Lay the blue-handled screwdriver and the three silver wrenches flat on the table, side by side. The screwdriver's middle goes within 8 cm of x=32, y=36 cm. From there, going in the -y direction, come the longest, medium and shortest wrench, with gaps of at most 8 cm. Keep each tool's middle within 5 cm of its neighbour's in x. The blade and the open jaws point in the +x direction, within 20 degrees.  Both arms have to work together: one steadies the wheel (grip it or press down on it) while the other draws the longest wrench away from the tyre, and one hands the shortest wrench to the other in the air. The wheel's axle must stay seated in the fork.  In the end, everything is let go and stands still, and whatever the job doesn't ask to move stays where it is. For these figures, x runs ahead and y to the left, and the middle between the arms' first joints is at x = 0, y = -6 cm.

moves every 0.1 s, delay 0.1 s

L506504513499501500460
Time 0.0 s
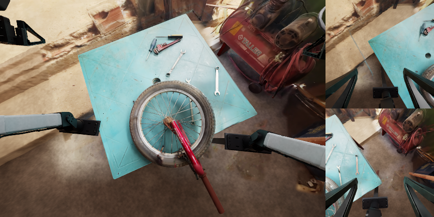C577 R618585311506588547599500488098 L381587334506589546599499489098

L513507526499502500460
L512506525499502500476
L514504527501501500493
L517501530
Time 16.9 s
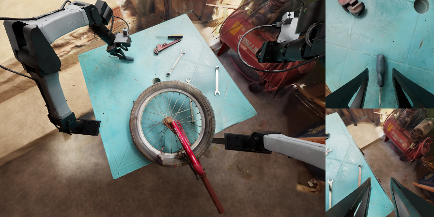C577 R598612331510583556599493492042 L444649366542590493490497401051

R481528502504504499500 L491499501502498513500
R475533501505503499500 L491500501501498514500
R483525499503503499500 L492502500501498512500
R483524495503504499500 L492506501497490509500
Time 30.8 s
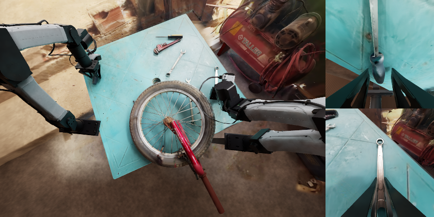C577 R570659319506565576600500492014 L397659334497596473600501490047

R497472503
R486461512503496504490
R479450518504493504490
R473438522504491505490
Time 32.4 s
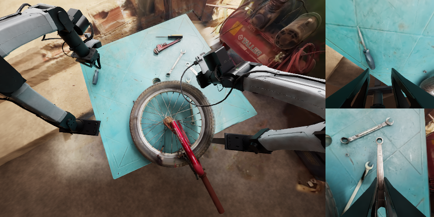C577 R541644326477586545584494554014 L409640340501600491596497473047

R452467516503472508490 L545491498510520489500
R463469514504480508490 L530496493505514493500
R464469513504480508490 L529498489504514494500
R462469513504479508490 L533498489505516493500
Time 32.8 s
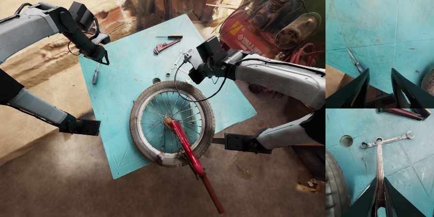C577 R530642328465587534568499573014 L422635343510599505589493456047

R467469514505483508490 L528498489503513494500
R466468512505481510490 L530496487504514494500
R464468510505479510490 L533495487506516493500
R468469511505482510490 L528497486504514494500
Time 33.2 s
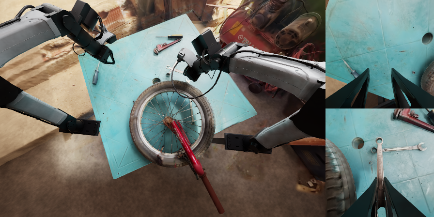C577 R523640329457587524554503584014 L432632344518598513582492443047

R467469510505481511490 L528495483503515494500
R465467509505479512490 L531495484505516493500
R469468510506482511490 L527497484504514494500
R469467508506481512490 L528495480504515494500
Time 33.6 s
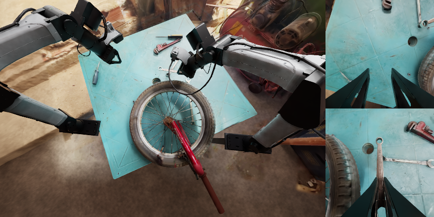C577 R516639329450586515539507592014 L441629343527595519574492433047

R468467507506480513490 L531493480505516493500
R470468508506483513490 L527496481503514495500
R470467506506482514490 L527495478503515495500
R469466505506480515490 L529493477505516493500
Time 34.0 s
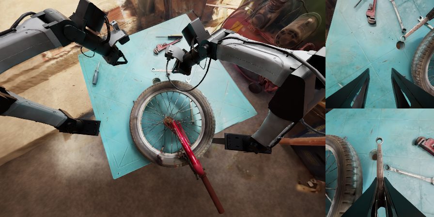C577 R508637330443582504520509597014 L452623339538590523562494421047

R472467505506482515490 L526493479505515494500
R473466504506482516490 L525492475504515494500
R473465503506481516490 L527492474505516494500
R475466504506483516490 L524495475504515495500
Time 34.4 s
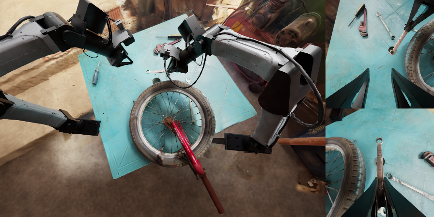C577 R502635329437577494503510599014 L461618335548584525550497413047

R474465503507481518490 L524496473504515494500
R473464501507479520490 L526497473505516494500
R474474502507480520490 L524511475503514496500
R477484501507482520490 L519525481501511498500
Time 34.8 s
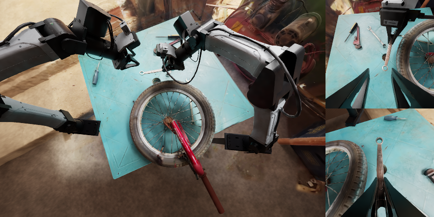C577 R496633329430570483484508598014 L471613330559577525537502407047

R484485501505488516490 L510536487498507501500
R488480503505493512490 L506538490497505503500
R491473504505496510490 L505537492496504503500
R492472505505497509490 L503534491495503504500
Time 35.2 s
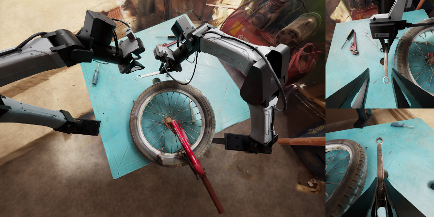C577 R493636328427564475473506596014 L475616329564573525532505405047

R492473506505498509490 L502533491495503504500
R492473506505499509490 L503530491495503504500
R494477505503499507490 L503531492495503504500
R497482502502500504490 L503532491495503504500
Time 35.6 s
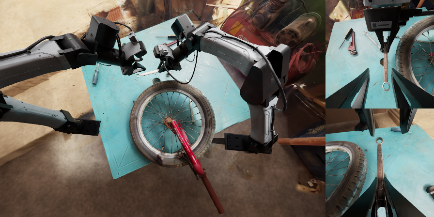C577 R491633329425561476471502596014 L476620329564573525532505405047

R498486501 L502532491495503504500
R500492499 L502531491495503504500
R500493500 L501530491495502504500
R500493500 L500527490495502504500
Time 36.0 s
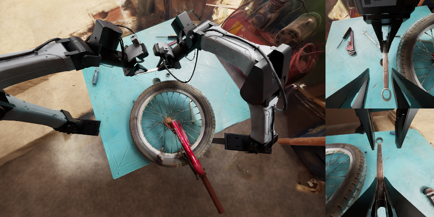C577 R491631329423560476471501596014 L477623329564573525532505405047

R500493500 L500524490495502504500
R500493500 L500522491495502504500
R501495500 L500522491495502504500
R500498499 L500522491495502504500
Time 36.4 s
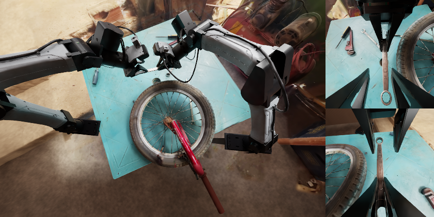C577 R491630329423559476471500596014 L477624329563573525531504405047

R501502499 L499518492496502503500
R501504499 L499510495497501501500
R501504499 L500503498
R501504499
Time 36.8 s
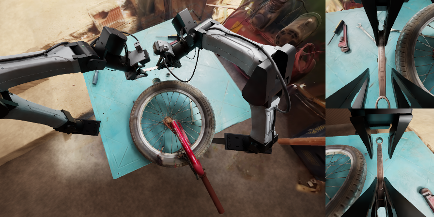C577 R491628330422559477471499596014 L477629327561576521530502405047

R501504499
R501504499
R501503499
R500502500
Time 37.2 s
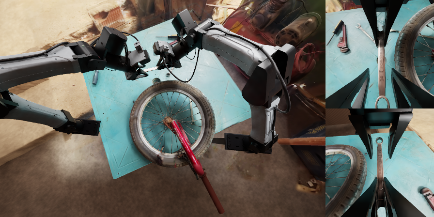C577 R491629329423559477471499596014 L477629327562576520530501404047

hold
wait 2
L500500500500500500460
L500500500500500501460
L500500500500500500475
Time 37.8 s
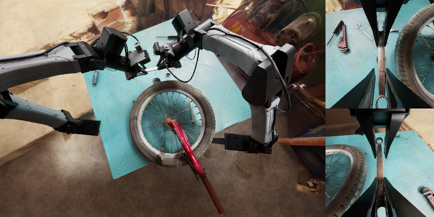C577 R491629330423559477471500596014 L477629327562576520529501404021

L499500502501499501482
L499500501501500501482
L499500502501500501482
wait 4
R500501500500499500524
R500501500500499500524
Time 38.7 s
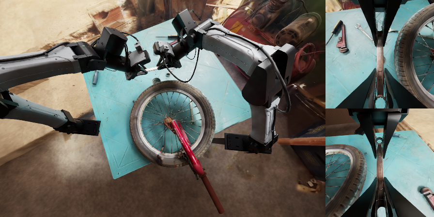C577 R491629330423559477471500596014 L477629326562576519529501404017

R499500501500499501518
R498500502 L502494500
R499501501 L502493500
R500503501 L502493500
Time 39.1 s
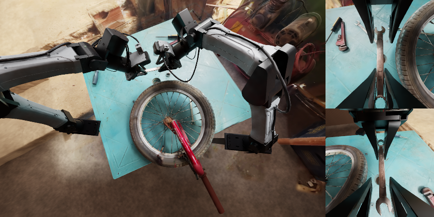C577 R491628329423559476471500596038 L476631327560578520530502404017

R510493504500500499500 L502493500
R521483507499501499500 L502493500
R519484509 L502493500
R520488510496506498500 L498498501500495499490
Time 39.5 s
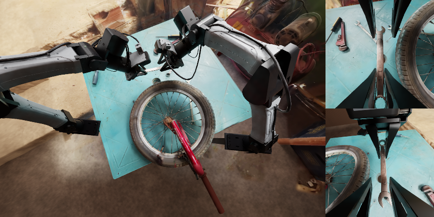C577 R494626330424560475471503596038 L476631327560578520530502404017

R521491505490509494500 L494502502499490500490
R519495503486513491500 L487508503498483502490
R516499505485516490500 L480516502496477504490
R515505504483518489500 L476522502495473504490
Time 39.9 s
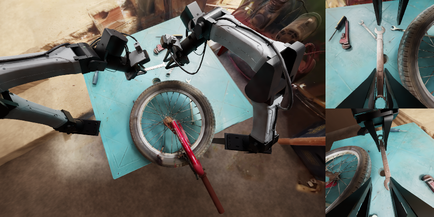C577 R500625331426562474478514597038 L475631328558578525537502407017

R515508503482519487500 L474522504496471504490
R517510502480520486500 L471521504497470503490
R518513501480520485500 L471518504499469503490
R518514501480521485500 L469517505500468502490
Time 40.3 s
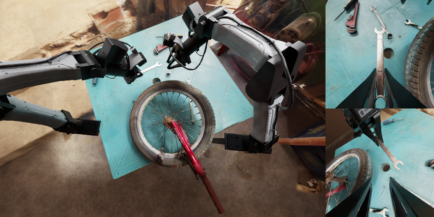C577 R503627331428565475493530595038 L469637328549581533556500417017

R518515501480521485500 L468516505501468501490
R519517499479521484500 L466515505502468501490
R520519498479521484500 L465514505503468500490
R520520498480522484500 L465512505505468499490
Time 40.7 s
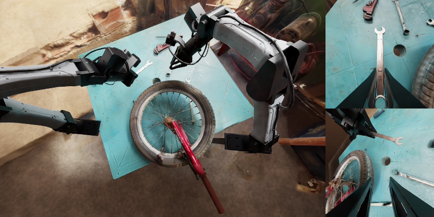C577 R506629331432569475514546588038 L461641329536582545576501436017

R521521498480522483500 L464511505506468499490
R522519497480522483463 L463509504507468498490
R521517497480522483463 L462507504509468497490
R522518497480522483488 L462512503510469497490
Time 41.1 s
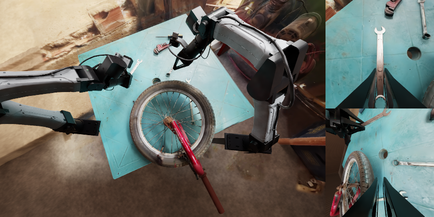C577 R511633331437573474538558572006 L452645329522579558592502462017

R522519497481522483500 L463519503510471497490
R522520497481522483500 L470526502508478498490
R522521495481522482500 L476531501505485501490
R522522495481523482500 L482532499502490503490
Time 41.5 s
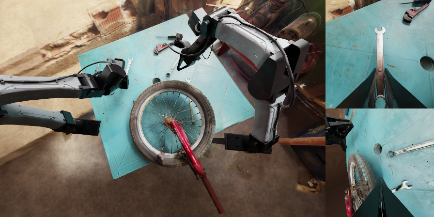C577 R515635331441576474556562555000 L445648330513573567598498482017

R523522494481523482500 L484531497501493505490
R524522494481523481500 L486525497501495505490
R524521494482523481500 L486522497501496505490
R523520494482523481500 L486517497501496505490
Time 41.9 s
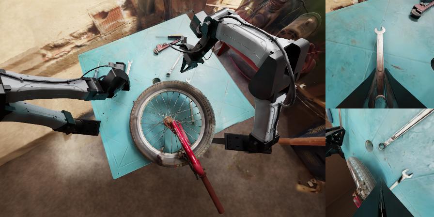C577 R519638329446579472573561532000 L444655331511572569599497487017

R524521493482523481500 L486513497501496505490
R524521493483523480500 L486511497501496505490
R524522492483522480500 L487510497501496505490
R520519493487517484500 L487510497501497505490
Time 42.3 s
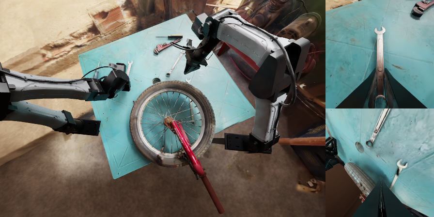C577 R524641328452583470586551505000 L444656331510572569599498488017

R519519494488516485500 L487510497501497504490
R519518494488515485500 L489508498501497504490
R519518493488515485500 L494505499500498502490
R517518495491512487500 L497502500
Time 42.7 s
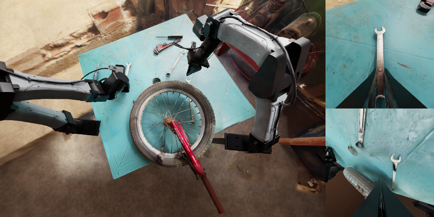C577 R527642327456584468590542488000 L441658330506572570599501490017

R517518494491511488500
R518518493490512487500
R519518493489513486500
R516517494491510488500
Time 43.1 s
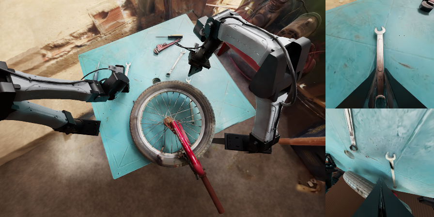C577 R529643326459585467591535477000 L441659330506571570600501490017

R514516495493507490500
R512516495495504492500
R511516495496503493500
R511516495496503493500
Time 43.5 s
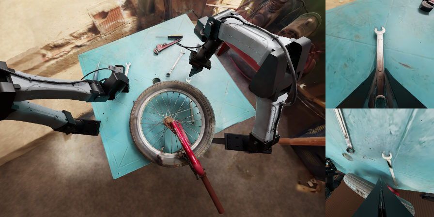C577 R531643326460585466591531471000 L441659330506571570600502490017

R511515496496502493500
R508511498497502495500
R506508499498501497500
R503505498
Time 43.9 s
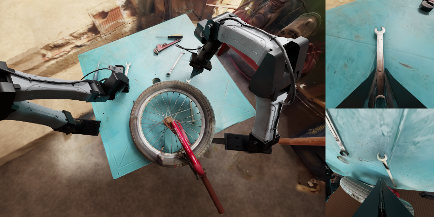C577 R532646325463586465591526469000 L441659330506571570600502490017

R501503499
hold
hold
hold
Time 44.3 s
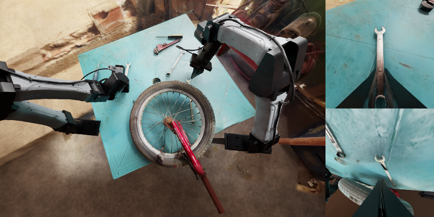C577 R533647325465586464592524468000 L441659330506571570600502490017

hold
hold
L500500499500500500520
L500499500500500500520
L500499500500500500515
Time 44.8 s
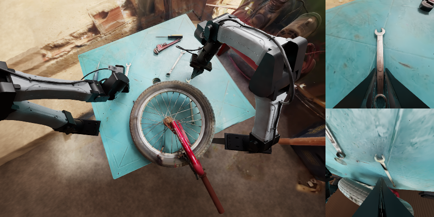C577 R533647325465586464592524468000 L441659330506572570600501490029

hold
hold
hold
L501485500
L502470500
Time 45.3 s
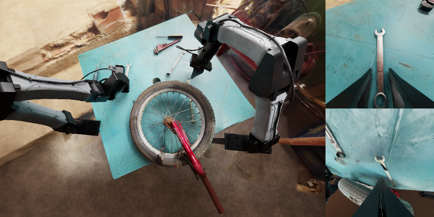C577 R533647325465586464592524468000 L441659330506572570600501490036

L516457499499503498500
L531451499499505496500
L537455495497508496500
R500499500502500498500 L541466488493510496500
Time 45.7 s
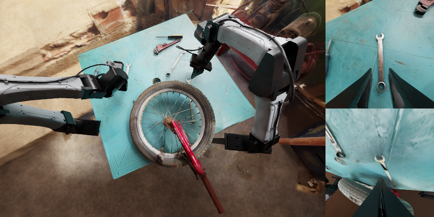C577 R533647325465586464592524468000 L442649328503575566599507487036

R500499499504499495500 L544474482491512497500
R501499500506499494500 L546480479490513497500
R501497502509499492500 L544486476489513499463
R499493502511498491500 L541490472487513501463
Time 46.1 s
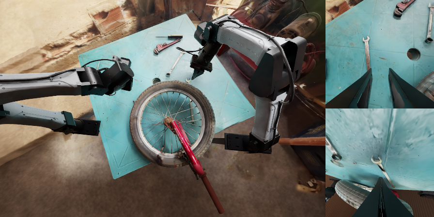C577 R535649324468588464592520468000 L453640322510581558597506476024

R498488502513498491500 L540489471487512501488
R495493502512499495500 L539487469487512500500
R492498501510500497500 L537487467487512500500
R491503500507500499500 L534487465487512501500
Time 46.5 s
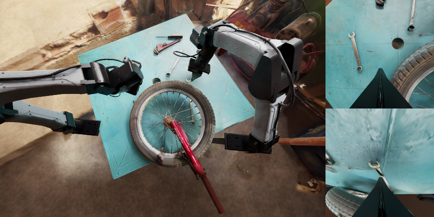C577 R535652324476592468594515471000 L462637315512587547593506464000

R490504498506500499500 L530498467488511501500
R490503499505500500500 L525507471490509500500
R491502499505500500500 L519512474491507501500
R492499501505499500500 L514509481493505501500
